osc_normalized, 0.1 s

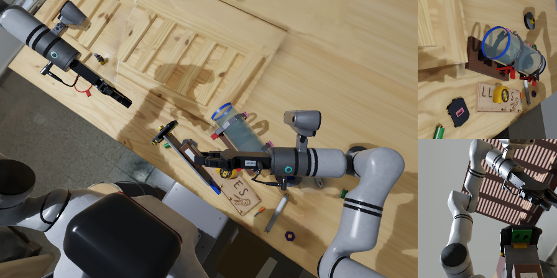R 239 -21 323, -50 87 -2, 33 16 -93, 30. L 257 240 270, -5 -78 -63, -16 -61 77, 29. Camera 228 -95 763, 11 19 -97, 54 -84 -10

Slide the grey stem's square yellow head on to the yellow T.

[0.000, 0.000, 0.000, 0.000, 0.000, 0.000, 1.00, 0.018, 0.079, -0.050, 0.068, 0.000, 0.053, 0.11]
